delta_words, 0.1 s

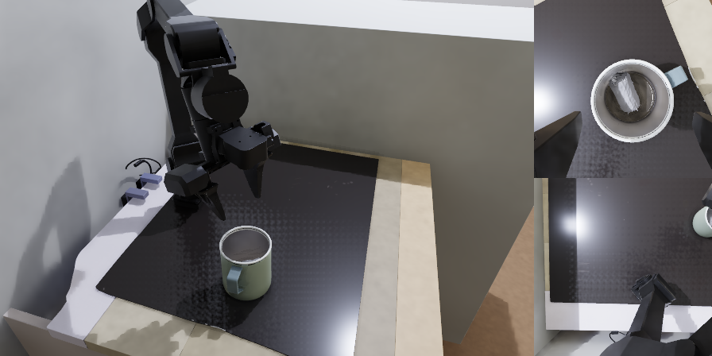R -44 381 467, 26 94 -23, -70 2 -72, 70. Camera 566, 0 58 81, 100 0 0

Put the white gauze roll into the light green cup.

done
